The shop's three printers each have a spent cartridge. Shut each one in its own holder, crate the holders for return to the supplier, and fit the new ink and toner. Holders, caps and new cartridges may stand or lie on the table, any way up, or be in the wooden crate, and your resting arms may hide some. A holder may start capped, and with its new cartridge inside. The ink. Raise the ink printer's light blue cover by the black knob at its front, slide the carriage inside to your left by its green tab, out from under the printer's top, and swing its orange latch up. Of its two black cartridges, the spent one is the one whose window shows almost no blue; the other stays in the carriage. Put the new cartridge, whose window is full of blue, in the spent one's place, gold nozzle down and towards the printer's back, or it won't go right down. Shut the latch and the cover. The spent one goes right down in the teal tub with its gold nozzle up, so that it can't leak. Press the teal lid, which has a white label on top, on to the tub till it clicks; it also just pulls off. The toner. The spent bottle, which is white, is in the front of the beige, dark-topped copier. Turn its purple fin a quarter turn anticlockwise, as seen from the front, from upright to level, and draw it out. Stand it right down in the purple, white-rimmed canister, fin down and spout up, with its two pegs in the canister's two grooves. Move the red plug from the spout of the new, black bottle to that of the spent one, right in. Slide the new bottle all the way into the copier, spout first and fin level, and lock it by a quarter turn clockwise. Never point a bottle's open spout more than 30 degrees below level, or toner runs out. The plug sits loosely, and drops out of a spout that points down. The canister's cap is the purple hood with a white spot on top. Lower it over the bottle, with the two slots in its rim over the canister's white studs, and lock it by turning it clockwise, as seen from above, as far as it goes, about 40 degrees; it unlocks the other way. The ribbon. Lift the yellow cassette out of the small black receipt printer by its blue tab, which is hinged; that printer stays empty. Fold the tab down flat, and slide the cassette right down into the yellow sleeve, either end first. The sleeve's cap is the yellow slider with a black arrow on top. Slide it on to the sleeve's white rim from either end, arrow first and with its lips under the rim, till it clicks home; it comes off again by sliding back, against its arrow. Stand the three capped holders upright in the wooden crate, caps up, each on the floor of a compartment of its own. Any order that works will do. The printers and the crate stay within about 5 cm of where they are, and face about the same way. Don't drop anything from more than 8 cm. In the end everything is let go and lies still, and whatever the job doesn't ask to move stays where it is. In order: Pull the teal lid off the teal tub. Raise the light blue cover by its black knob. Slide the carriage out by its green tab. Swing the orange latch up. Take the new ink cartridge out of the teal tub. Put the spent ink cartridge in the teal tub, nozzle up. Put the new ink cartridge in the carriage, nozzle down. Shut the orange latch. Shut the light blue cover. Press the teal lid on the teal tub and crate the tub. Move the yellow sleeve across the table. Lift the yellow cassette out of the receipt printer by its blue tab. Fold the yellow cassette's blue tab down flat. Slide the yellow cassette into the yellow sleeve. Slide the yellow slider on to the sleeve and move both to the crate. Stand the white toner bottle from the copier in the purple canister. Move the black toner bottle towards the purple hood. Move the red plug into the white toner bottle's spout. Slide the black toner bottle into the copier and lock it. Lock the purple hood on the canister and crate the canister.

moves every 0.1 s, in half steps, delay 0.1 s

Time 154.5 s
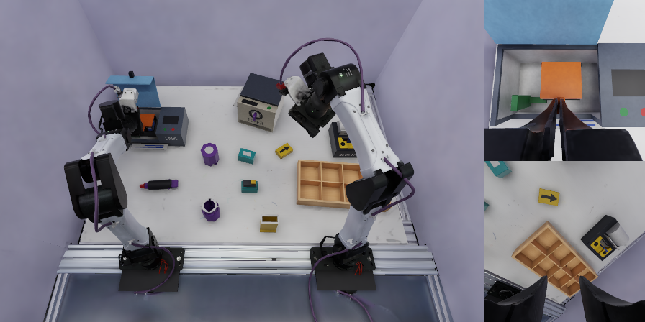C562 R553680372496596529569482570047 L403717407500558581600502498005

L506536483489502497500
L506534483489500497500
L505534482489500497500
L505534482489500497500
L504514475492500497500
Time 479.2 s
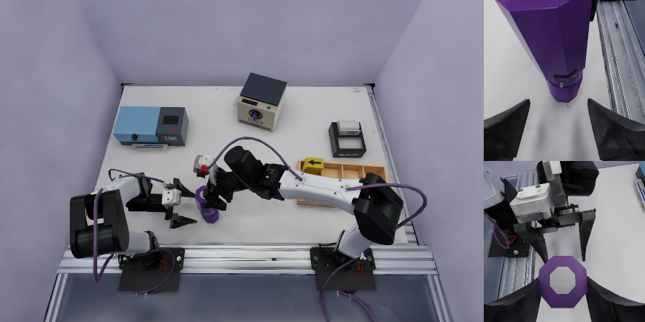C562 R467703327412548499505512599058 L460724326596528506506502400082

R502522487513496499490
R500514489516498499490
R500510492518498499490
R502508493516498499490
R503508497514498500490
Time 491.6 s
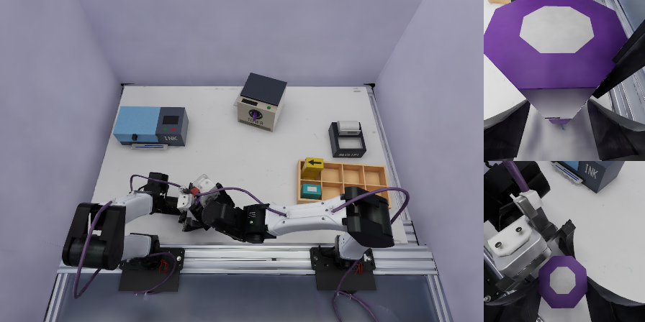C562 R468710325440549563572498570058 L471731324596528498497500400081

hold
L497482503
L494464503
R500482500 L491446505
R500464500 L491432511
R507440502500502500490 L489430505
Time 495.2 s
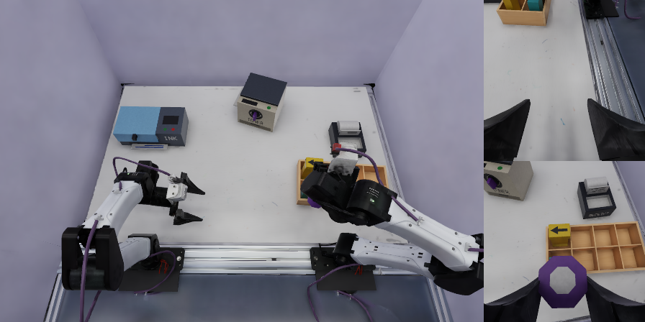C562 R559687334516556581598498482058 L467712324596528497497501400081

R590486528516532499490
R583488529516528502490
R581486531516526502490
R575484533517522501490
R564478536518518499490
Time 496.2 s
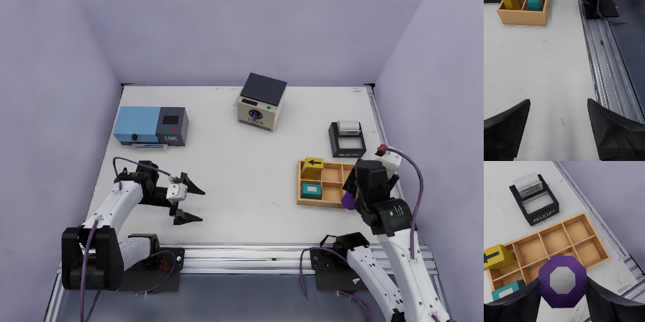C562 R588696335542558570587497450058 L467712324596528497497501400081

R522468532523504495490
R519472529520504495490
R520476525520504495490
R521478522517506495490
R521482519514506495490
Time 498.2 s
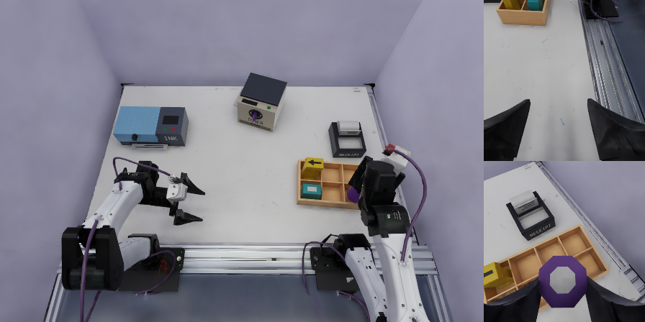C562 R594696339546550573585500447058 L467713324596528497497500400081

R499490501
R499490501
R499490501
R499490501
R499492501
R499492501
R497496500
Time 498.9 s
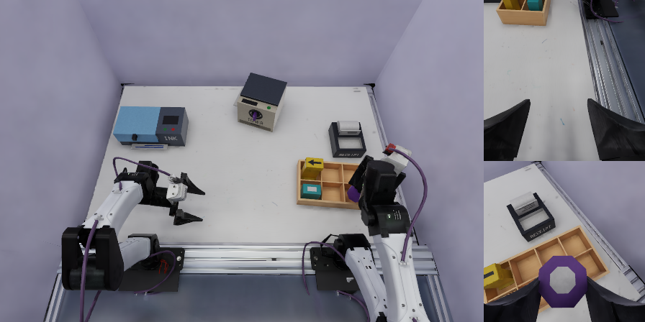C562 R594695339546549574585500447058 L467713324596528497497500400081

hold
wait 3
R500508500
R503514503
R504520504
R503526506
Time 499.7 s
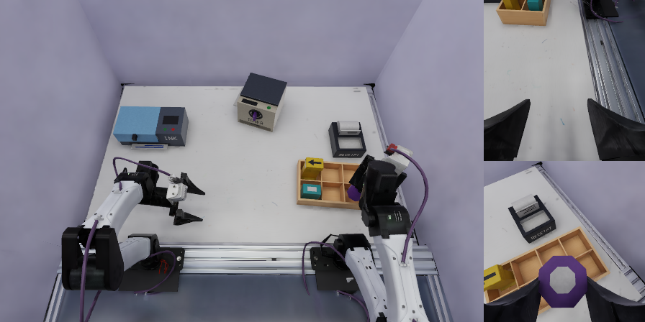C562 R594694339547548574584502446058 L467713324596528497497500400081

R501534504
R497542503494496500490
R499544501493496498490
R499540501494496497490
R499540501496496498490
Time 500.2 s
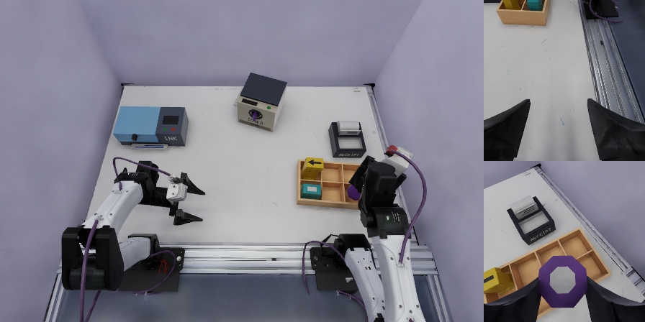C562 R594696340547547574584503445058 L467713324596528497497500400081

R499540501496496498490
R499540501493496498490
R499542501493496498490
R497540500493496498490
R497544500493496498490
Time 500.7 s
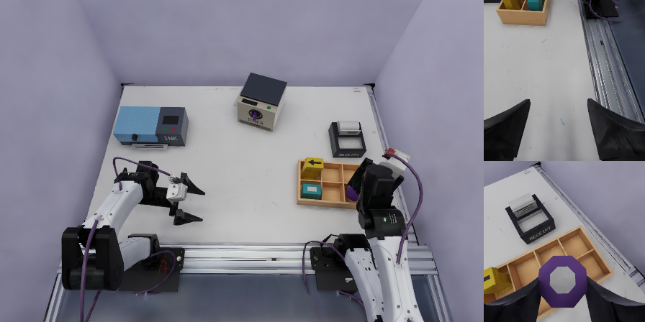C562 R594699340547547575584503445058 L467713324596528497497500400081

R497542500493496498490
R497542500493496498490
R497542500493496498490
R497542500496496498490
R497542500496496498490
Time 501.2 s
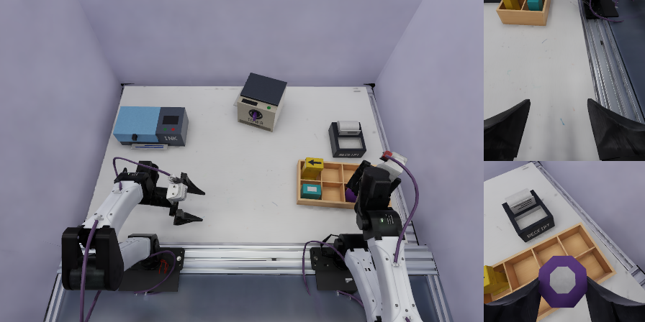C562 R594703340547547574584502445058 L467713324596528497497500400081

R499542499496496498490
R499542501493496498490
R499542501493496498490
R496542501493496498490
R497538500493496498490
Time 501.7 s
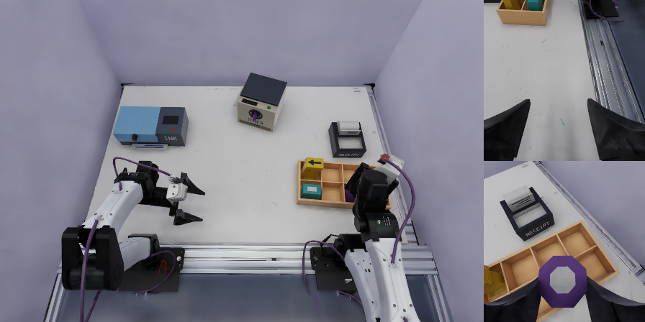C562 R595706340547547575584503445058 L467713324596528497497500400081

R496532498493496498490
R499526499493496498490
R499524499494496500490
R499524499493496498490
R496526498493496498490
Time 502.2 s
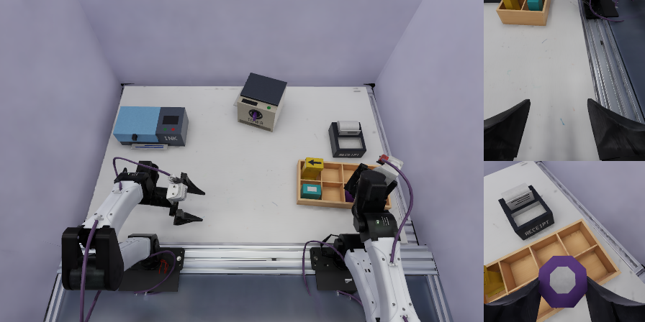C562 R594708340547547575584503445058 L467713324596528497497500400081

R497524497493496498490
R499520496494498500490
R499520493494498500490
R496520493493498501490
R500500500500500500490
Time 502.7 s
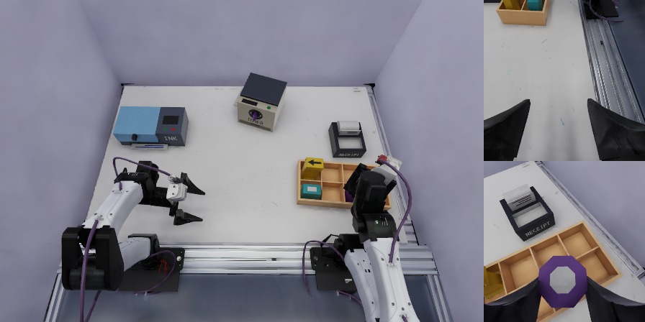C562 R595708341547545576584502446058 L467713324596528497497500400081

hold
hold
hold
R500500500500500500528
R500500500500500500528
R500500500500500500527
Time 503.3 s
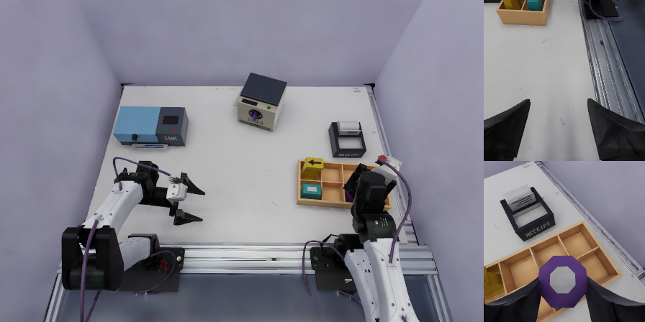C562 R595708341547545576584502447070 L467713324596528497497500400081

hold
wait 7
R492486488
R484474480
R480458467
R481444457
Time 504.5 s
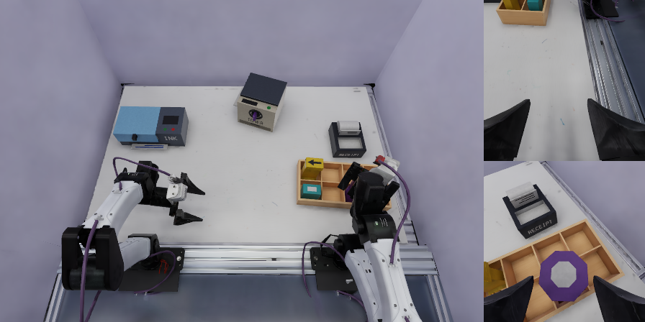C562 R592708340544546577586502449085 L467713324596528497497500400081

R496432457500510500500
R507432458497514500500
R518426467496516498500
R519422474494514497500
R516446479493510496500
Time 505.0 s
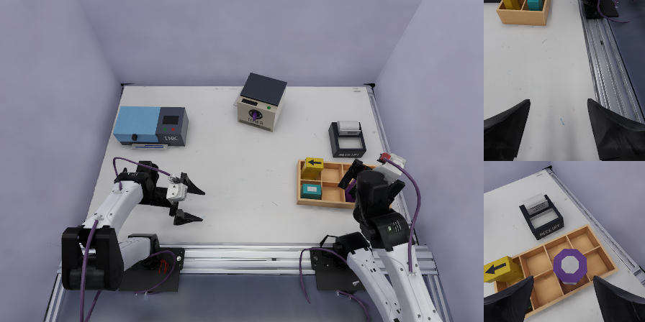C562 R589694337543544579587505450085 L467713324596528497497500400081

R513470482493508496500
R513494482493508496500
R512498483494506497500
R512494486497506497500
R510492488499506499500
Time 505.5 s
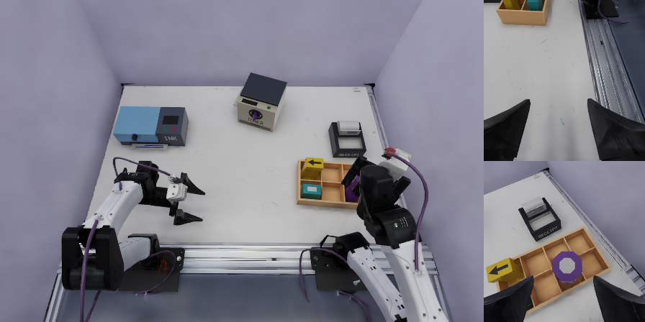C562 R589690336544546577586503449085 L467713324596528497497500400081

R509492489
R507492493
R504496496
hold
hold
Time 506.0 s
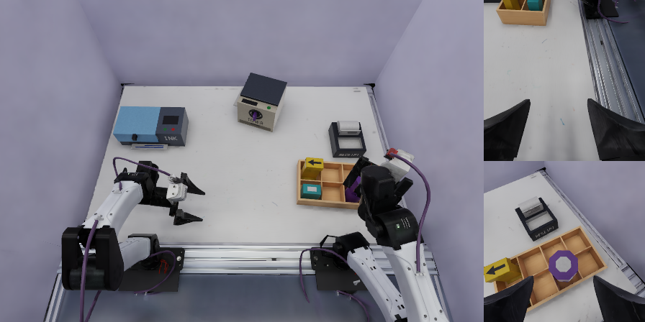C562 R590689334546546576585502447085 L467713324596528497497500400081

hold
hold
hold
hold
hold
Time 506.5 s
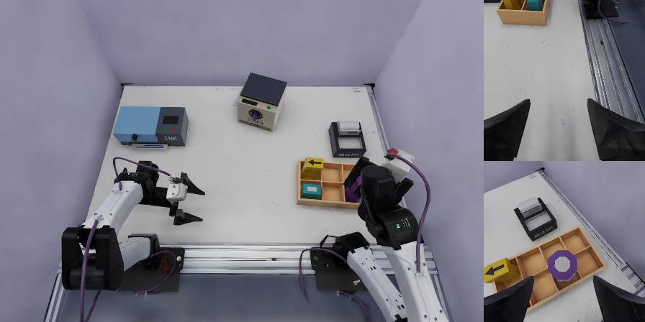C562 R590689334547546576585502447085 L467713324596528497497500400081

hold
hold
hold
hold
hold
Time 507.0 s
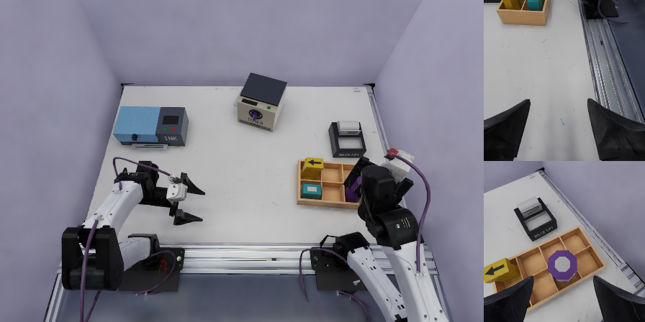C562 R590689334547546576585502447085 L467713324596528497497500400081

hold
hold
hold
hold
hold
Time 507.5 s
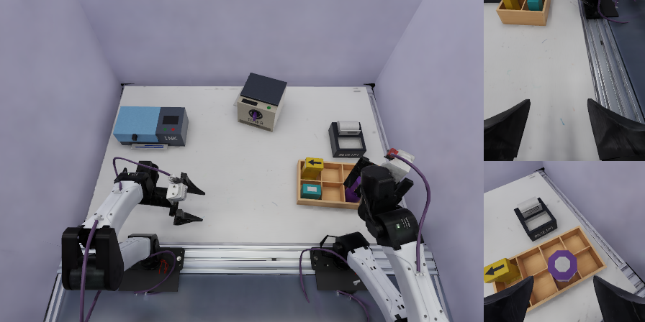C562 R590689334547546576585502447085 L467713324596528497497500400081

done
